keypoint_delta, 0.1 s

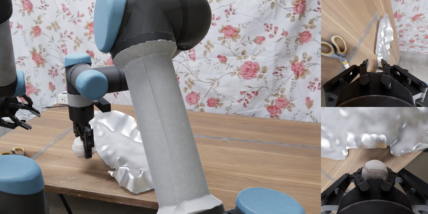R -238 534 1095, 0 100 0, 46 0 -89, 71. L -423 463 1178, 71 64 30, 59 -77 25, 42. Camera 603, 0 34 94, 100 0 0

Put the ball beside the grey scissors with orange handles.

R497524499518501464481501535 L500500500503496501498503499
